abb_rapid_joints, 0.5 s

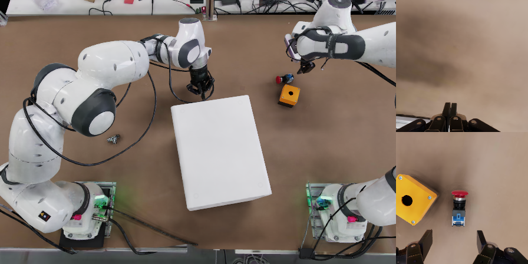R joints 20 19 -8 -117 3 137 -95, 582 -391 128, 0 0 -100, 96 26 0, 64. L joints -35 43 -6 -84 -20 116 -53, 455 33 84, -36 -13 -93, 39 -92 -2, 1. Camera -43 38 1056, 32 2 -95, 0 -100 -2
T_ROB_R: MoveAbsJ [20.4,19.2,-8.1,-116.7,3.5,137.0,-94.9], vmax, fine, tool0;
T_ROB_R: g_MoveTo 63.8;
T_ROB_L: MoveAbsJ [-35.3,43.3,-5.5,-84.2,-19.6,115.9,-52.6], vmax, fine, tool0;
T_ROB_L: g_MoveTo 0.8;

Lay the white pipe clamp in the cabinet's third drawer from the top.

T_ROB_R: MoveAbsJ [23.4,18.3,-7.2,-116.5,3.0,135.4,-88.8], vmax, fine, tool0;
T_ROB_R: g_MoveTo 63.0;
T_ROB_L: MoveAbsJ [-41.8,43.5,2.7,-82.7,-10.2,124.6,-65.2], vmax, fine, tool0;
T_ROB_L: g_MoveTo 0.1;
